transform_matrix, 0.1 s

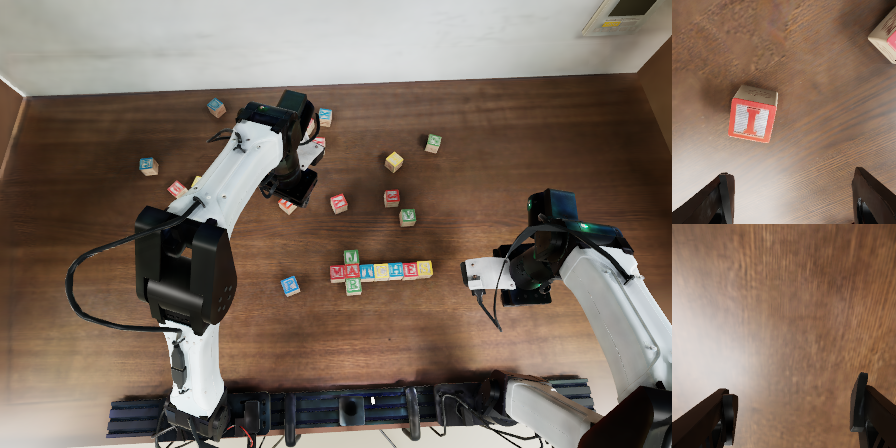R 208 -292 91, -1 0 -100, 100 2 -1, 61. L 403 104 93, 2 -1 -100, -49 -87 0, 57. Camera 70 25 794, 36 -1 -93, -4 -100 0
right matrix: -0.016 1.000 -0.005 0.208 1.000 0.016 0.001 -0.292 0.001 -0.005 -1.000 0.091; gripper: 0.061
left matrix: 0.874 -0.485 0.015 0.403 -0.485 -0.874 -0.007 0.104 0.016 -0.002 -1.000 0.093; gripper: 0.057

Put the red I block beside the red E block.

right gripper: 0.062
left matrix: 0.776 -0.631 0.011 0.432 -0.631 -0.776 0.000 0.125 0.009 -0.007 -1.000 0.074; gripper: 0.058
